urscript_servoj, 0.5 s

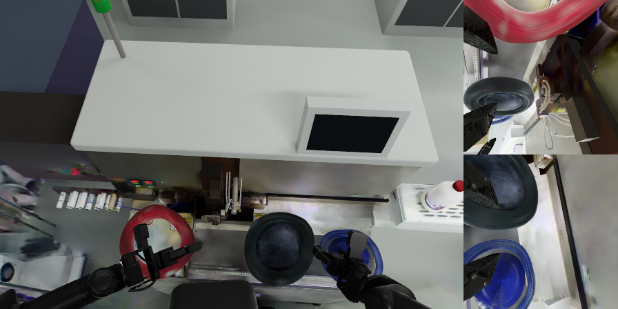R joints -61 -103 111 -135 -101 -3 -33, 304 -378 193, 55 0 -83, -21 -97 -14, 72. L joints -18 74 -62 -128 119 5 12, 320 79 200, 40 -70 -59, 5 -63 78, 80. Camera 75 -40 1342, 47 -1 -88, -2 -100 -1
servoj([-1.0700, -1.7892, 1.9287, -2.3603, -1.7551, -0.0607, -0.5689]) # right
rq_move(61) # right
servoj([-0.3191, 1.2872, -1.0857, -2.2288, 2.0719, 0.0837, 0.2145]) # left
rq_move(39) # left

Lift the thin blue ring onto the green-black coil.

servoj([-1.0598, -1.8118, 1.9431, -2.2955, -1.7509, -0.0689, -0.4924]) # right
servoj([-0.3264, 1.2144, -1.0969, -2.2097, 2.0461, 0.0821, 0.2527]) # left
rq_move(40) # left
